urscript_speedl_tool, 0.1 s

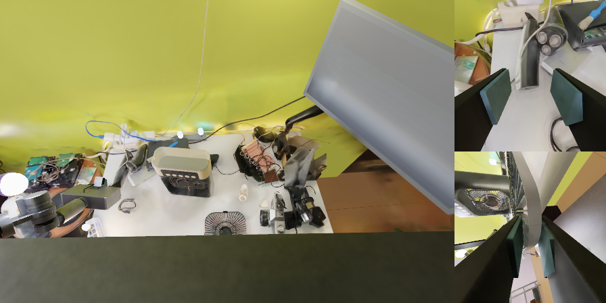R 35 828 104, -65 33 68, 23 94 -24, 15. L -455 772 335, 7 70 71, 100 0 -10, 47. Base. Camera 836, -1 85 53, 100 1 0

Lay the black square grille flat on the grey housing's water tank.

speedl(in_tool([0.002, 0.004, -0.004, -0.05, 0.02, -0.03]), a=5) # right
rq_move(255) # right
speedl(in_tool([0.000, 0.000, 0.000, 0.00, 0.00, 0.00]), a=5) # left
rq_move(113) # left
set_base([0.000, 0.000, 0.00])
